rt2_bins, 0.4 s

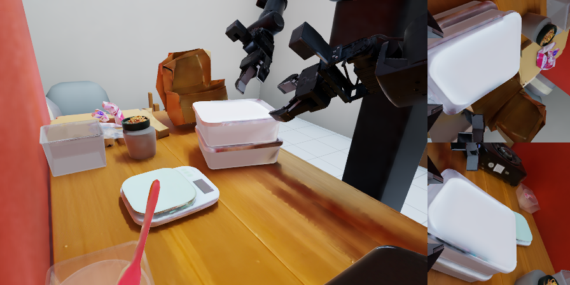R 206 -181 175, 59 63 -50, 33 -76 -57, 71. L 243 -11 171, 22 -83 -51, -64 -52 57, 76. Camera 659 462 341, -42 -81 -41, -89 46 2

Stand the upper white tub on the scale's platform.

0 147 130 96 130 138 125 83 147 119 96 130 138 126 75
